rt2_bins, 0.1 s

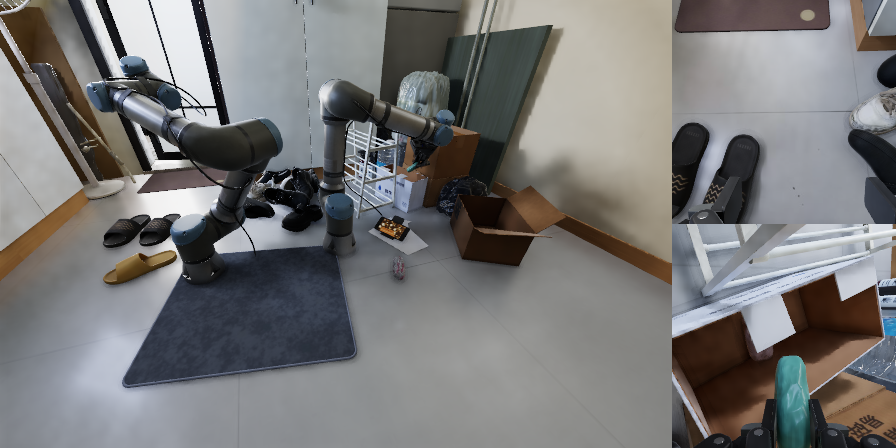R 249 -792 251, 54 -3 -84, 84 -6 54, 25. L 375 345 425, 49 3 -87, 0 -100 -3, 88. Camera -847 3 700, 80 -25 -54, -30 -95 0

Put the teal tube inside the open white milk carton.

0 142 131 129 118 131 141 255 128 128 128 128 128 128 0
